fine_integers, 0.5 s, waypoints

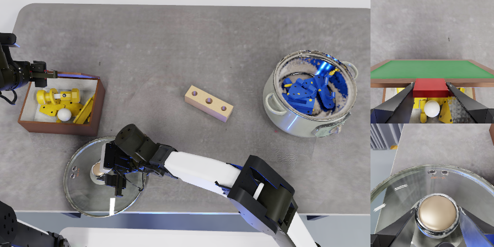R 225 225 71, -5 79 -61, 100 3 -4, 46. L 431 375 232, 62 -3 -79, -4 -100 0, 34. Camera 2 1 882, 41 0 -91, 1 -100 1
22531,22452,7119,-16523,-16620,-7754,4584,43068,37452,23171,29529,-557,10243,3392

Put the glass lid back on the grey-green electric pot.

24831,17657,12260,-16408,-15559,-9317,53,39311,37546,20208,29609,-702,9889,3016
